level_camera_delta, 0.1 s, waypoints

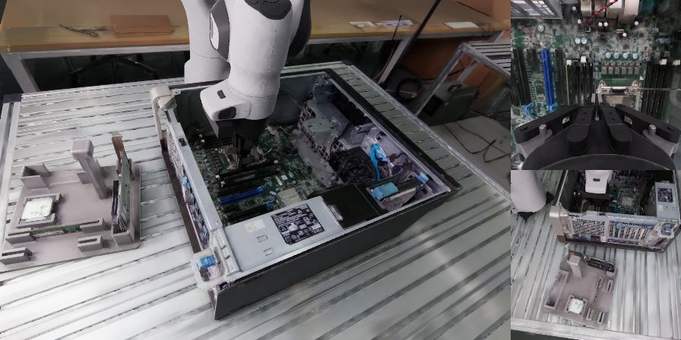R 33 441 405, 0 100 0, -41 0 91, 2. Camera 492, 11 75 65, 99 -15 0

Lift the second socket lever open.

R500482500500500499499
